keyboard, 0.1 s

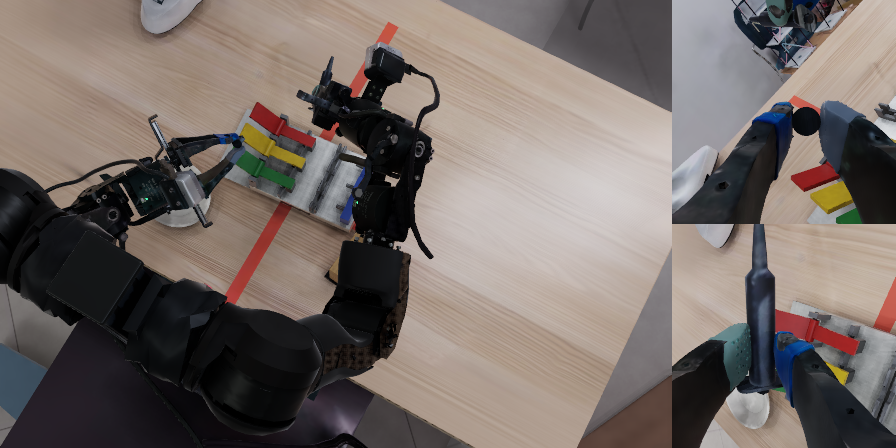R -17 1170 499, -46 65 60, 78 62 -9, 13. L -134 1182 434, 87 3 50, 38 60 -70, 13. Camera 1370, 0 96 26, 100 0 0

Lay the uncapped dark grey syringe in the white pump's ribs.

R> d2 f6 s4 i1 q4 l5 x13 L> a11 f9 s1 k6 q2 j4 x13
